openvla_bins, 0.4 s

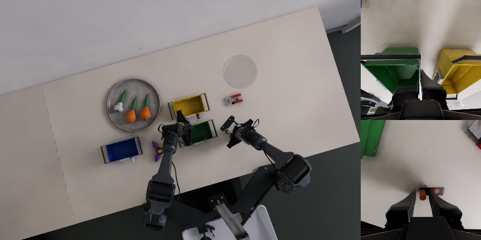R 274 65 1463, 0 4 100, 66 -75 3, 32. L 39 33 1429, 33 -6 94, -29 -96 4, 3. Camera 1481, 0 -4 -100

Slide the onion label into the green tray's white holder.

128 128 128 128 127 128 0 128 127 127 128 128 129 0
